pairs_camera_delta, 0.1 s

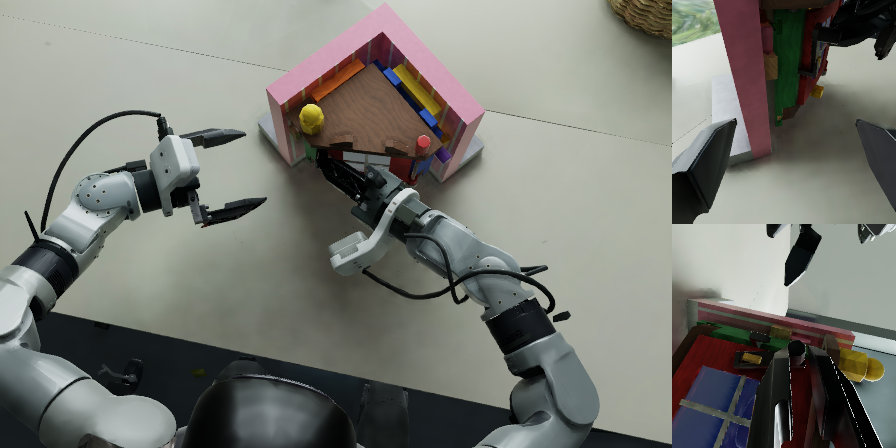R -9 -67 827, -76 -52 38, -27 -27 -92, 11. L -105 -67 861, 93 -25 27, 31 92 -24, 82. Camera 936, 0 -25 -97

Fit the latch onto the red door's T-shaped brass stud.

R: position x=-5 y=-2 z=-1 rotation rx=-0.6 ry=+7.6 rz=-1.5 grip=-11 | L: position x=+0 y=+0 z=+0 rotation rx=+0.1 ry=+0.0 rz=+0.0 grip=+1
